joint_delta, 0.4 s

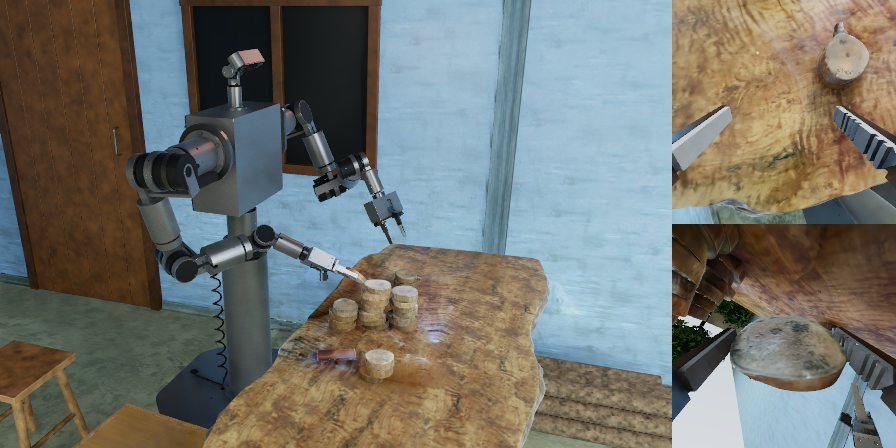R joints 95 -106 34 81 -49 -49 22, 411 -81 98, 83 31 -46, -51 74 -44, 71. L joints -112 -86 146 -110 -1 96 -40, 475 237 117, 48 -16 -86, -31 -95 0, 78. Camera 946 -1678 880, -32 88 -34, 94 34 0

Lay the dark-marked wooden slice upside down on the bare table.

R582417495266492586850496
